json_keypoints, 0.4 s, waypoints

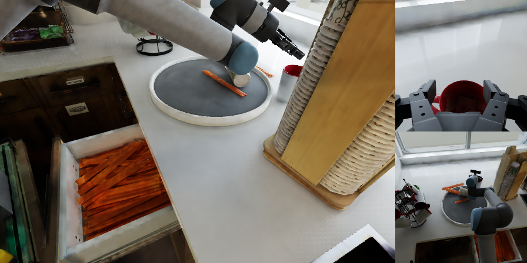R 923 -230 168, 64 -59 -49, -66 -75 4, 58. Camera 284 -514 405, 47 55 -69, 77 -63 2
{"arm": {"points": [846.2, -159.0, 227.4, 948.9, -200.2, 166.7, 897.0, -258.9, 169.5]}}

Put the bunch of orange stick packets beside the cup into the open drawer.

{"arm": {"points": [844.9, -154.3, 237.7, 948.5, -193.5, 176.7, 896.6, -254.2, 179.9]}}
